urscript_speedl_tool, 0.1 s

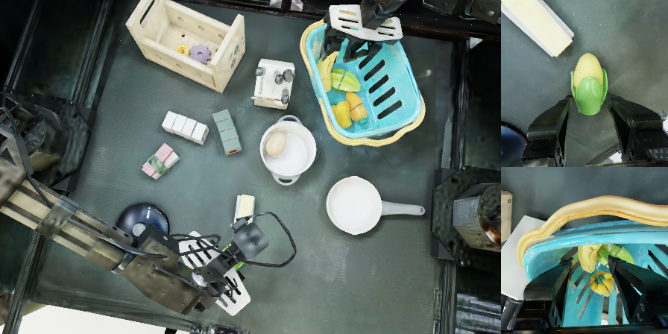R 177 611 358, -31 95 -2, 95 31 5, 45. L -54 670 -65, 16 98 10, 66 -3 -75, 42. Camera 699, 0 98 20, 100 0 0

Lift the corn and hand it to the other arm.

speedl(in_tool([-0.032, -0.055, -0.136, 0.05, -0.06, 0.03]), a=5) # right
rq_move(85) # right
speedl(in_tool([0.029, -0.011, -0.134, -0.14, 0.23, 0.30]), a=5) # left
rq_move(106) # left
